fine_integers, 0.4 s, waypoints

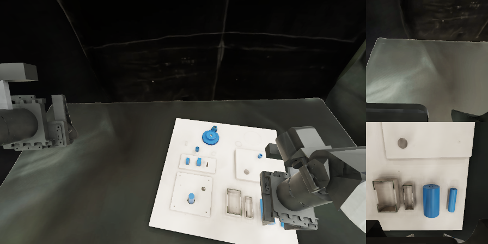R 140 -240 82, 8 -1 -100, -25 -97 0, 46. L 334 249 215, 73 1 -69, -1 -100 -2, 74. Camera 86 -31 546, 63 -3 -78, -7 -100 -2
13990,-23994,8173,31104,-3887,1208,4611,33388,24892,21480,-28715,251,-12389,7386

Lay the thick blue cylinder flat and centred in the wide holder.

15347,-24976,7051,30872,-3761,2200,4598,33384,24897,21455,-28715,254,-12389,7386
